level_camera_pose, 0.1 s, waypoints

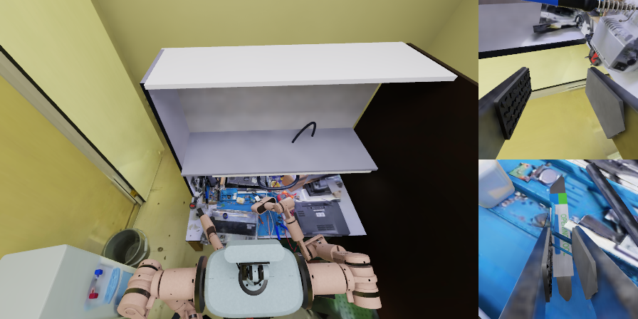R 97 1222 577, -33 81 48, 83 1 56, 17. L -260 1085 448, -52 28 81, 6 96 -29, 50. Camera 1241, -1 78 63, 100 1 0
R524805394467581548583501556017 L435771362448528581506596471050

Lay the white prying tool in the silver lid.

R525803394467582547583501556014
